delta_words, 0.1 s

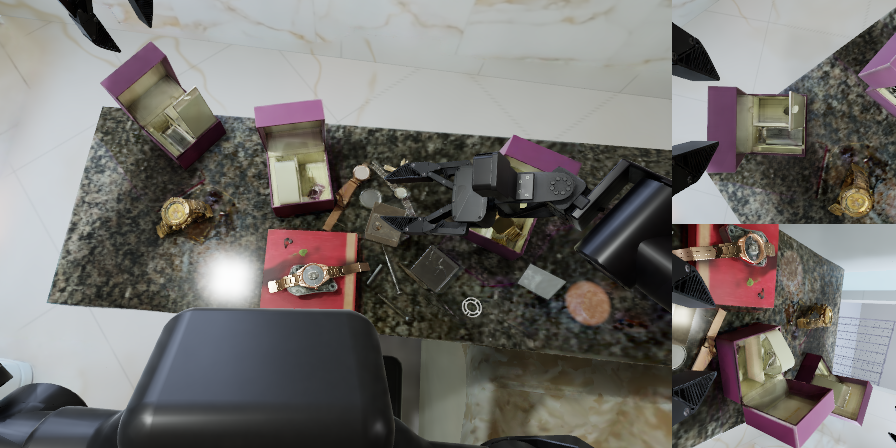R 80 648 240, -83 52 18, 12 -14 98, 58. L -315 527 463, -1 100 0, -67 -1 -75, 55. Camera 761, -1 96 29, 100 1 0

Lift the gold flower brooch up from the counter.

R left 13 down 3 away 21 tipaway 9 ccw 15 tipright 7 close 1 L right 0 tipaway 0 open 1
